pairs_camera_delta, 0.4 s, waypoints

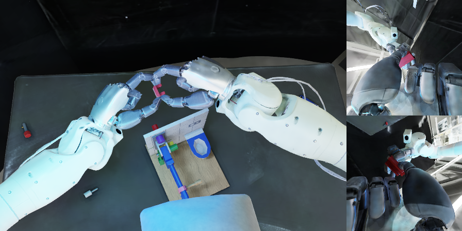R -28 -58 722, -85 26 45, 31 95 4, 22, tips -40 -82 196, -39 -111 197, -20 -77 98, -1 -80 91, 17 -86 81. L -39 -57 747, 93 -18 32, -20 -98 2, 25, tips -45 81 195, -44 115 195, -20 75 101, 1 78 94, 18 84 83. Camera 1037, 0 -33 -94

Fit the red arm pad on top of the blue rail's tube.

R: position x=+0 y=+0 z=+0 rotation rx=+0.0 ry=-0.1 rz=+0.0 grip=+18 thumb thumb_x=-4 thumb_y=+9 thumb_z=+3 index index_x=-2 index_y=-4 index_z=+1 middle middle_x=+0 middle_y=+0 middle_z=+0 ring ring_x=+0 ring_y=+0 ring_z=+0 | L: position x=+0 y=+0 z=+1 grip=-25 ring ring_x=+0 ring_y=+0 ring_z=+0
